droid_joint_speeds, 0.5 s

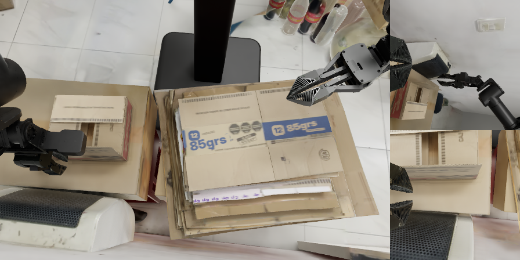R joints -103 -49 135 -87 -27 21 47, 479 -356 199, 1 0 -100, 100 8 1, 14. L joints 40 41 31 -136 38 16 -54, 327 183 406, 44 -87 -24, -89 -45 1, 0. Camera 605 10 944, -32 -3 -95, -10 99 0

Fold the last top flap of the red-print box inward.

[-0.09, -0.27, 0.13, -0.49, 0.09, 0.22, -0.17, 0.85, 0.00, 0.00, 0.00, 0.00, 0.00, 0.00, 0.00, 1.00]
